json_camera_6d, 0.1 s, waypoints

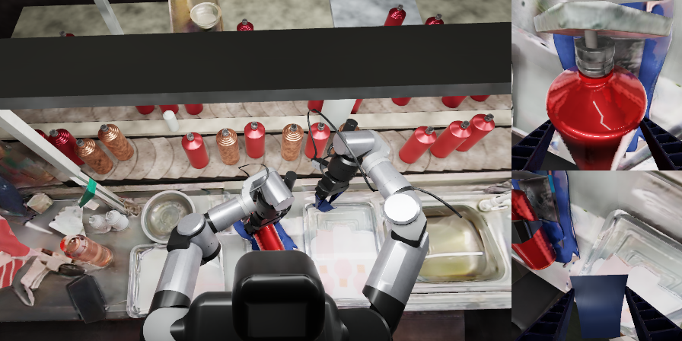R 236 115 1134, -25 65 71, 83 -23 50, 60. L 27 212 1190, -12 54 83, 85 -37 37, 97. Camera 1258, -2 -42 -91
{"right": {"position": [0.236, 0.115, 1.134], "rotation": [-0.495, -0.719, 0.488, 0.833, -0.234, 0.501], "gripper": 0.060}, "left": {"position": [0.027, 0.212, 1.190], "rotation": [-0.505, -0.756, 0.417, 0.854, -0.368, 0.368], "gripper": 0.097}}

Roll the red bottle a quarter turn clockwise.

{"right": {"position": [0.226, 0.127, 1.132], "rotation": [-0.496, -0.719, 0.488, 0.833, -0.235, 0.501], "gripper": 0.019}, "left": {"position": [0.026, 0.205, 1.174], "rotation": [-0.503, -0.756, 0.419, 0.856, -0.371, 0.360], "gripper": 0.098}}
